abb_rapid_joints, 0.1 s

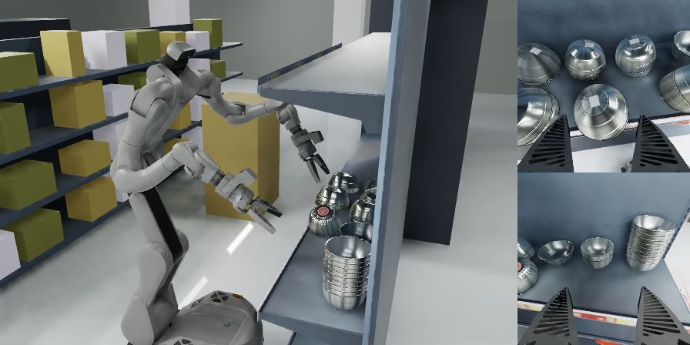R joints -74 -10 14 -151 8 -74 14, 502 -264 178, 80 11 -59, 14 -99 0, 119. L joints 55 51 -14 -118 -80 77 26, 531 365 129, 55 -8 -83, -13 -99 0, 119. Base. Camera 945 -1666 898, -32 88 -34, 94 34 0
T_ROB_R: MoveAbsJ [-73.9,-10.2,13.7,-151.2,8.0,-73.6,14.1], vmax, fine, tool0;
T_ROB_R: g_MoveTo 119.2;
T_ROB_L: MoveAbsJ [55.4,50.6,-14.1,-117.5,-79.8,76.8,26.4], vmax, fine, tool0;
T_ROB_L: g_MoveTo 118.9;
Set_base [0.0,0.0,0.0];

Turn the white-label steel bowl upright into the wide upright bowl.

T_ROB_L: MoveAbsJ [54.7,51.5,-12.9,-116.4,-79.4,76.8,24.4], vmax, fine, tool0;
